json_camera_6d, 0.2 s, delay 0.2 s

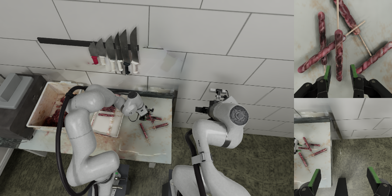R 340 68 902, 3 2 100, 100 9 -4, 91. L -14 169 1387, 26 56 79, -23 83 -51, 43. Camera 1356, 2 -52 -85
{"right": {"position": [0.340, 0.068, 0.902], "rotation": [0.090, -0.996, 0.012, 0.995, 0.090, -0.035], "gripper": 0.091}, "left": {"position": [-0.014, 0.169, 1.387], "rotation": [0.937, 0.050, -0.347, -0.233, 0.829, -0.508], "gripper": 0.043}}

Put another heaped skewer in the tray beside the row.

{"right": {"position": [0.340, 0.068, 0.902], "rotation": [0.090, -0.996, 0.012, 0.995, 0.090, -0.035], "gripper": 0.091}, "left": {"position": [-0.010, 0.182, 1.410], "rotation": [0.919, 0.045, -0.393, -0.258, 0.820, -0.510], "gripper": 0.043}}
